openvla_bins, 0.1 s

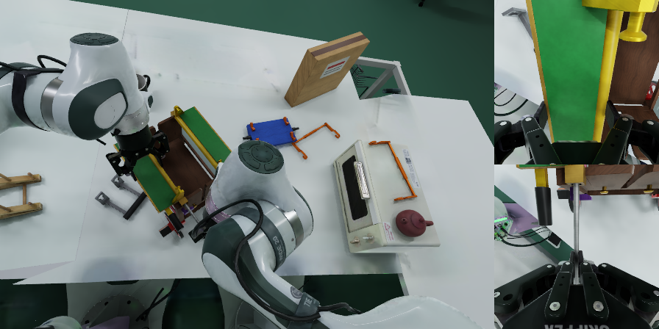R -100 171 627, -35 54 77, 69 -40 60, 7. L -264 17 664, -5 64 76, 75 -48 45, 72. Camera 868, 19 -42 -89

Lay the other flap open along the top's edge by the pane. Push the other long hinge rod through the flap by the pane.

128 128 128 128 128 128 0 128 128 128 128 128 128 93
